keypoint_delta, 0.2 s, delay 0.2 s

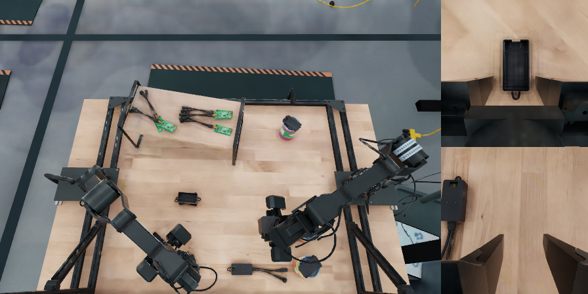R 147 919 136, -49 87 0, -3 -1 100, 33. L -188 1013 97, -30 91 27, 67 0 74, 57. Camera 1027, 1 91 42, 100 -1 0

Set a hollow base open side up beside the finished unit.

R500500500500500505500501496 L500499500472500468530501531
